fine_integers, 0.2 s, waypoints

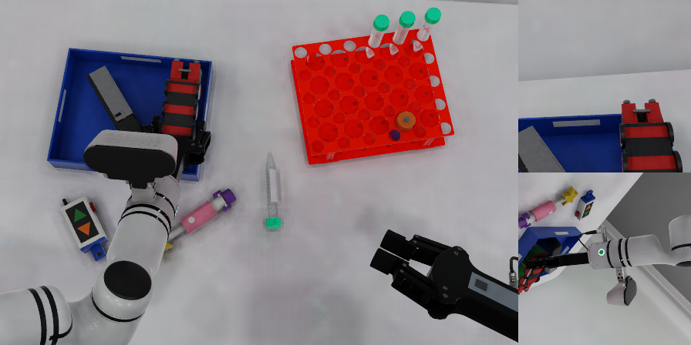R 265 -93 316, 47 88 -10, -61 40 68, 29. L 480 144 60, 78 -8 -62, -11 -99 -1, 57. Camera 172 31 932, 27 0 -96, 0 -100 0
26504,-9258,31603,-2991,18421,13414,2887,47951,14357,5983,27888,-1582,13427,5654

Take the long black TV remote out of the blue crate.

26507,-9249,31616,-2991,18398,13415,2976,47539,14360,7756,27786,-1720,13404,5697
